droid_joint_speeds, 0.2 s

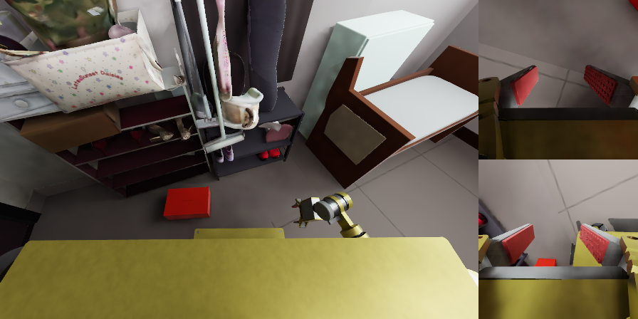R joints -111 93 -117 112 -6 -84 -65, 298 -298 -288, 13 16 -98, -99 3 -13, 70. L joints -33 -79 99 -95 15 33 -67, 4 543 -428, 11 9 -99, 65 -76 0, 71. Torso joints 11. Base. Camera 63 -2 596, 55 0 -83, -1 -100 0

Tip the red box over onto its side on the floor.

[0.00, 0.00, 0.00, 0.00, 0.00, 0.00, 0.00, 0.14, 0.00, 0.00, 0.00, 0.00, 0.00, 0.00, 0.00, 0.13, 0.000, 0.050, -0.004, -0.08]
